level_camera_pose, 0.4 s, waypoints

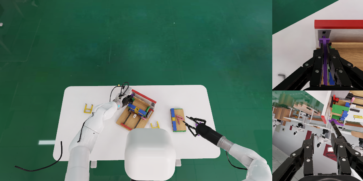R 336 1138 400, -63 40 67, -61 29 -74, 33. L -22 1236 613, 34 73 59, 86 1 -50, 6. Camera 1393, 1 88 47, 100 -1 0
R584784350437540567439529426033 L495809403534573559586501450006

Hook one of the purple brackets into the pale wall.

R584784350437540567439529426032 L496808404535573559586501449000
